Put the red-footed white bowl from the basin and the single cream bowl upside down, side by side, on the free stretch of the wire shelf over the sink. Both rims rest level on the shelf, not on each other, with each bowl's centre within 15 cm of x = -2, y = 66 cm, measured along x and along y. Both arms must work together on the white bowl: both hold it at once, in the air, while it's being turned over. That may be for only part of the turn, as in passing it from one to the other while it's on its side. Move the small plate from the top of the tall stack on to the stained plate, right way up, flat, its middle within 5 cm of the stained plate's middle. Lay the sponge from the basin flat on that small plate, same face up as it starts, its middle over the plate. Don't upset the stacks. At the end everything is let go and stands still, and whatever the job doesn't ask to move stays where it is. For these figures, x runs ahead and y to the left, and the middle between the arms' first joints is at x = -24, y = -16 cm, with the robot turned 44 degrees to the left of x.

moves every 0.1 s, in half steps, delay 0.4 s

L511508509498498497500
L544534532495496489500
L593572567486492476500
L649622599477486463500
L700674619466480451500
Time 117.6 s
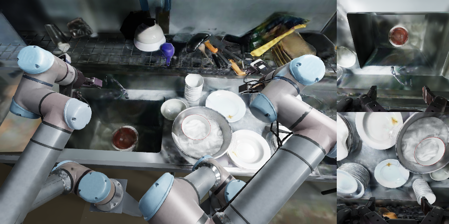C557 R587648369502587550400501503088 L412649381505588548400502507087

L669650597470482457500
L695684591462478453500
L644640560472482466500
L671678554461478459500
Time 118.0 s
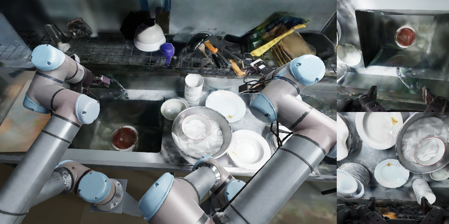C557 R587648369502587550400501503088 L422656388511589544401511503087

L693714539452474455500
L658680527458478464500
L667704508451476461500
L661710486445474463500
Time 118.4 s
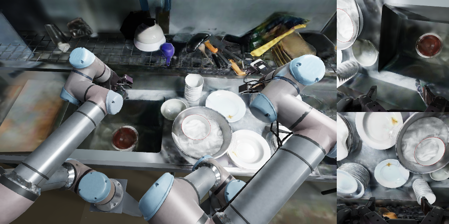C557 R587648369502587550400501503088 L443676399525591533405529492087

L624666482456480472500
L616664468455480473500
L597644462460482477500
L577618464466484482500
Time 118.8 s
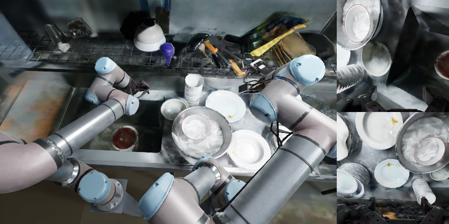C557 R587648369502587550400501503088 L464699403538591519412542477087

L554584472475490488500
L533552482485494493500
L518528490492496496500
L508514494
